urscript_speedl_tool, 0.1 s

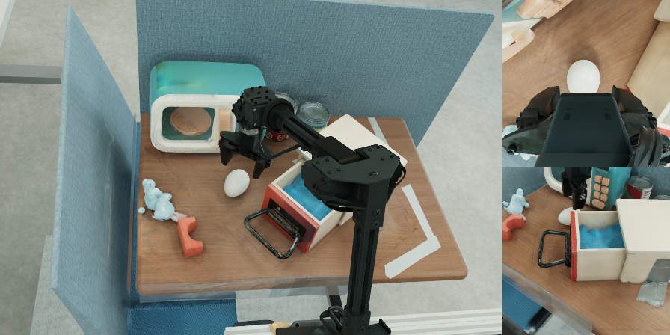R 83 675 568, 1 100 -1, 91 -1 -42, 55. Camera 749, 11 76 64, 99 -14 0

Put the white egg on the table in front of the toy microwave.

speedl(in_tool([0.006, -0.002, -0.038, 0.05, 0.04, 0.00]), a=5)
rq_move(2)
